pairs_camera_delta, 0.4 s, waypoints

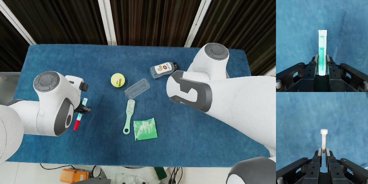R 217 -1 853, -2 36 93, -98 -20 5, 8. L -249 83 824, -1 34 94, 97 21 -7, 14. Camera 873, 1 -36 -93

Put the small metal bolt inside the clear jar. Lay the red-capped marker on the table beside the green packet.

R: position x=+1 y=+9 z=-3 rotation rx=+0.6 ry=-12.6 rz=-35.3 grip=-8 | L: position x=-73 y=+0 z=-11 rotation rx=-0.8 ry=-0.2 rz=-1.0 grip=-14
